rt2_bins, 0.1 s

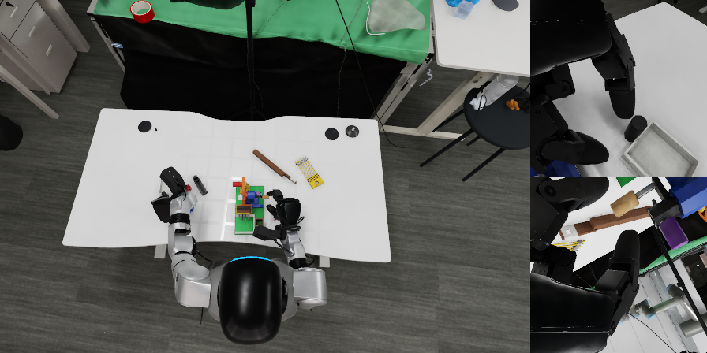R 292 -51 80, 62 49 -61, 71 0 71, 38, tips 3 62 135, 1 109 129, -42 45 65. L 319 320 46, 47 9 -88, 23 -97 2, 31, tips 14 -65 127, 12 -104 132, -36 -43 61. Camera -3 -33 1091, 36 0 -93, -2 -100 0

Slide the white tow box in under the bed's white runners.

0 128 128 128 128 128 128 142 128 128 128 128 128 128 128 128 128 128 128 128 129 128 128 182 128 128 128 128 128 128 128 128 128
